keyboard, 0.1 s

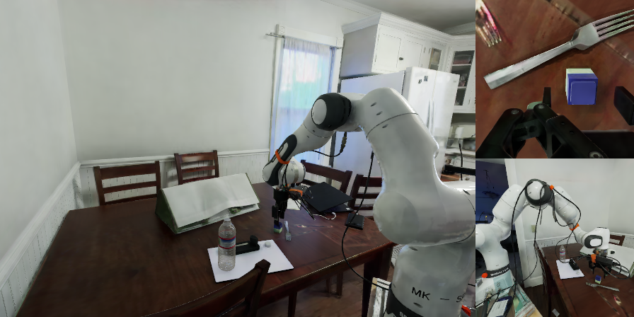R 216 530 1041, 1 100 1, -53 2 -85, 67. Camera 589, 0 21 98, 100 -2 0

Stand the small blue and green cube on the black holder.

-
